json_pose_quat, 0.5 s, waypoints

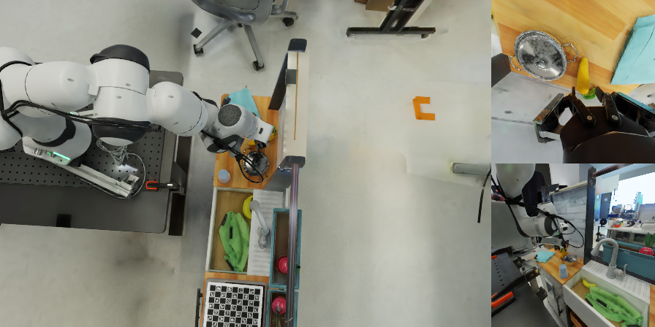R 650 132 59, 33 15 -93, -43 90 -1, 53. Camera 620 -272 1318, -2 22 -98, 99 10 0
{"arm": {"position": [0.650, 0.132, 0.059], "rotation": [0.180, -0.216, 0.959, 0.037], "gripper": 0.053}}

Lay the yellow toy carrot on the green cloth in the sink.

{"arm": {"position": [0.657, 0.137, 0.066], "rotation": [0.201, -0.221, 0.953, 0.047]}}
